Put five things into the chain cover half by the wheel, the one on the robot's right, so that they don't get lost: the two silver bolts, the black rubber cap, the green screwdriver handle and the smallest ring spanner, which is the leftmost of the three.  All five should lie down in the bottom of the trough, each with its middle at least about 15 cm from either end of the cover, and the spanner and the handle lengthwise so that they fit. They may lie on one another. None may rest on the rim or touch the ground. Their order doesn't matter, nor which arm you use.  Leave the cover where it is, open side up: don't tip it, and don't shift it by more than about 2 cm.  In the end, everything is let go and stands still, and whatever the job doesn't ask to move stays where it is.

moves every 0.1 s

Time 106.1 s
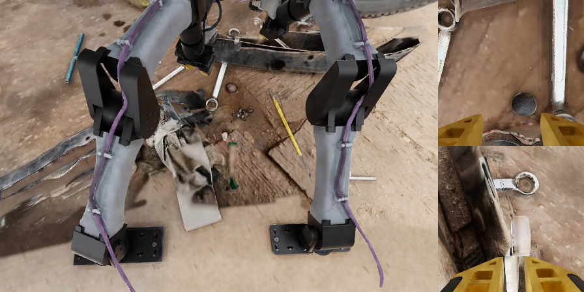C570 R536620393461580545538469587012 L486631361505599513593501463041

R493509498497499504500 L504510480491501503500
R495507499498499503500 L504510481491501503500
R497506499 L503509483493501503500
R498503500 L501506488495500502500
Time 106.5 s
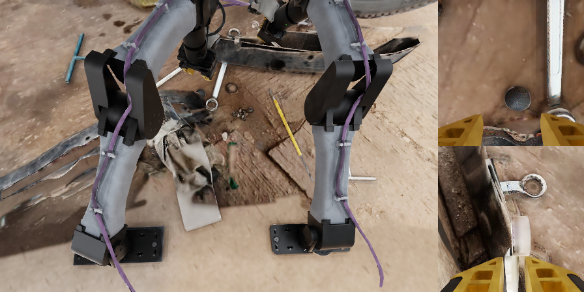C570 R535623392458580543538473588012 L488633358503600508592500462041

L499502493497499501500
L497502495
L497501497
L497501499
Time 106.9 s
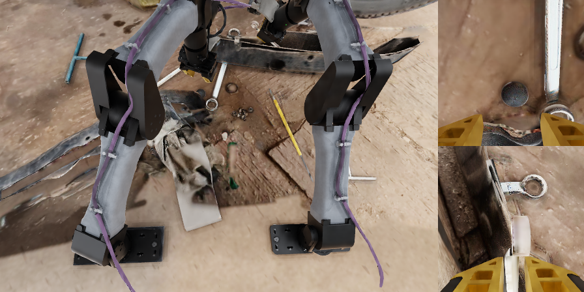C570 R535623392458580543538473588012 L488633356502600505593500462041

L498500500
hold
hold
hold
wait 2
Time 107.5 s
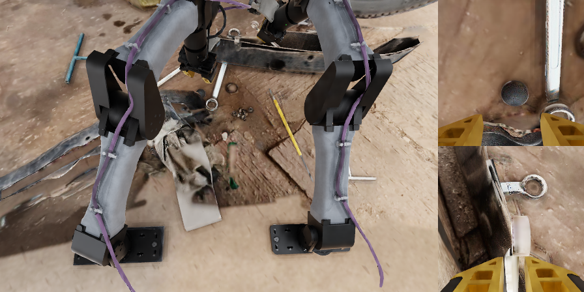C570 R535623392458580543538473588012 L488634356502600505593500462041

R500499500501500500514
R500499500500500500509
R500499499500500500505
R500495499
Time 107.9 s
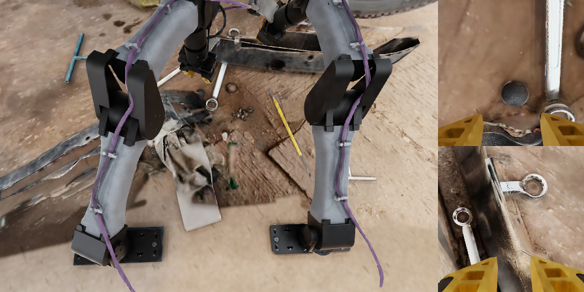C570 R535624393458580543538473588022 L488634356502600505593500462041

R500496499
R500496499
R500496499
R500496499
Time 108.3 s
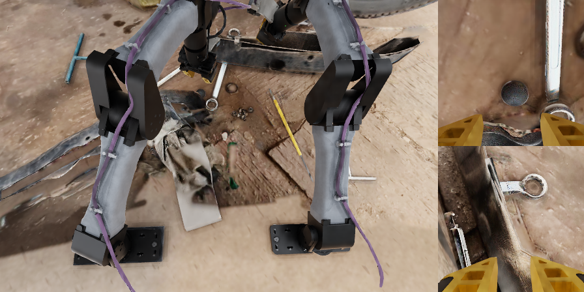C570 R535624393458580543538473588022 L488634356502600505593500462041

R500496499
R500496499
R500496499
R500496499
R500496499
R501488496501500496500
R502481493502500493500
R504472491504501490500
R506464490506501488500
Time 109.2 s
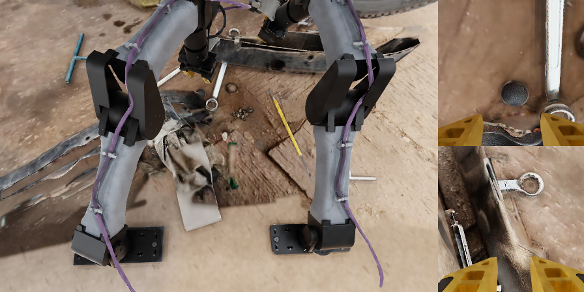C570 R536620392461580545538470587022 L488634356502600505593500462041

R505457487506505488500
R504457486505509489500
R507470486500518494506
R512482487495526499506
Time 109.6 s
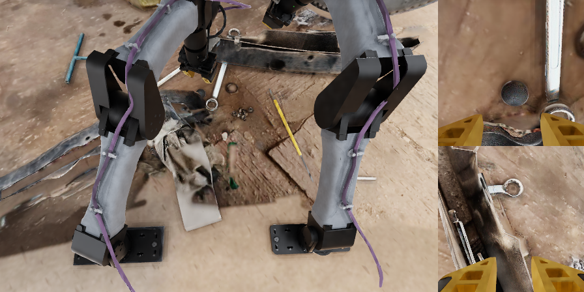C570 R536604388469579553543462582025 L488634356502600505593500462041

R517493488491532504508 L500509499498501501500
R520498489490536506505 L500519497496502502500
R520500486489538508508 L500527495494502503500
R520497485490539509506 L499535494492502503500
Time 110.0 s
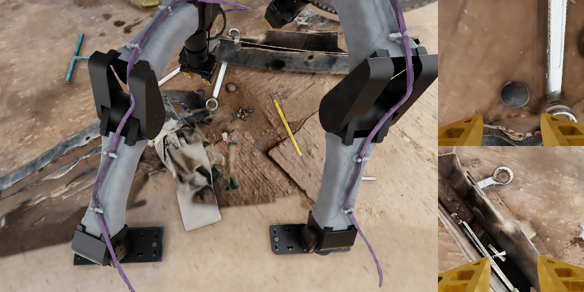C570 R540602386479582554569474567034 L487636356501600503593500462041

R520493485492540509508 L499535494492502503500
R521491485493540509505 L499530494493502503500
R521491485494540509508 L499521495495502502500
R521493484494540509506 L500515497497502501500
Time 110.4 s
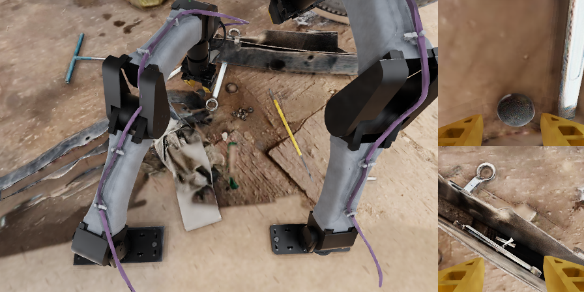C570 R545598383488583555591487540044 L487644355499600498593500462041

R521495484495539509507 L500514497497502501500
R521496485496538508505 L500516497498502501500
R519496486497533506505 L500516497498502501500
R518496488498530505500 L500515497498502501500
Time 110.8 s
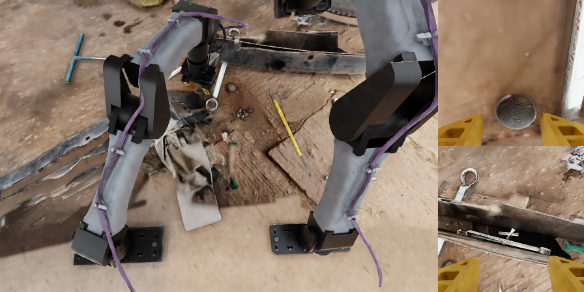C570 R548595380496584555600498510051 L486646353498600496593500462041

R515498490498523502500 L501510500
R513500491498519501500 L502508502
R511501492498513499500 L502508501
R509501494498509497500 L502508501
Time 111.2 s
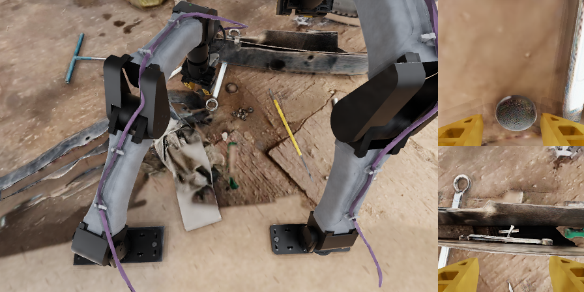C570 R550595379500584554600503495051 L487646354498600496593500462041

R508500494499506496500 L502508501
R508500495499505496500 L501507500
R507499496500504496500 L501507499
R507499496500504495500 L500506498
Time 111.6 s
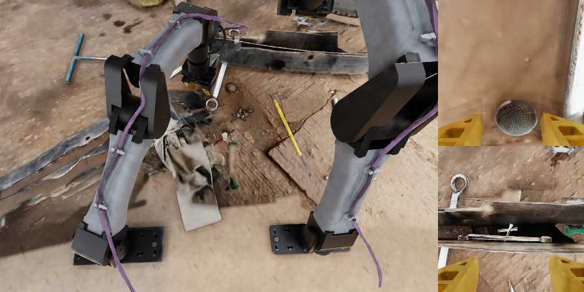C570 R551595378502585553600503492051 L487647354499600497592500461041

R506499496500503496500 L500505499
R504499498500502497500 L500504499
L500504499
R499502500 L500504499
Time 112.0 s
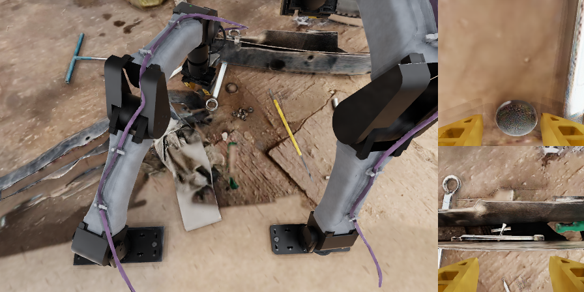C570 R553594377506584553599500490051 L487647354499600497592500461041

R498502500 L500504499
R498502500 L500504499
R498502500 L500504499
L500504499
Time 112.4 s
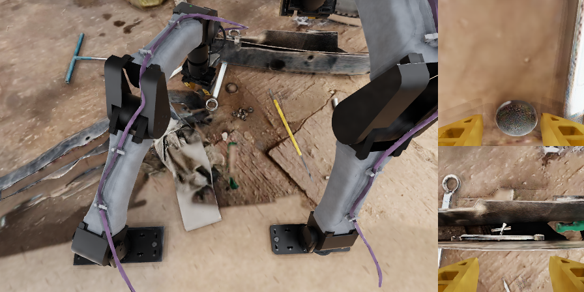C570 R552595377506585553599499490051 L487647354499600497592500461041

L500504499
L500503499
L500503499
L500505499
L500506498
L500508498
L500509498
L500509497
L499509497
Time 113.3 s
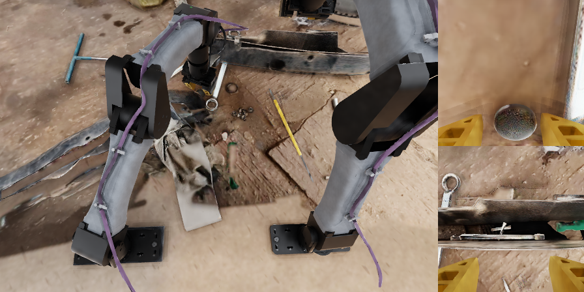C570 R552595377506585553599499490051 L487647354499600497592500461041

L499506497498500501495
L499506496498499501495
L499506497499499501492
L497506498499499501492
